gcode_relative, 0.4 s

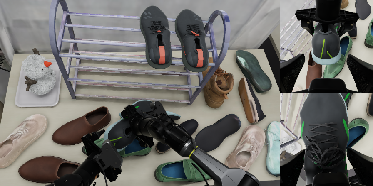R 264 -51 216, 31 30 -90, -75 -51 -42, 95. L 179 28 269, 65 -41 -64, -74 -53 -41, 99. Camera -3 6 1046, 43 -10 -90, -5 -99 9

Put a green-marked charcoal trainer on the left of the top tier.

T1 G91 G1 X0.0 Y0.0 Z0.0 A0.0 B0.0 C0.0 S53.7
T2 G91 G1 X21.5 Y-16.3 Z-20.2 A-1.0 B1.0 C0.7 S99.6
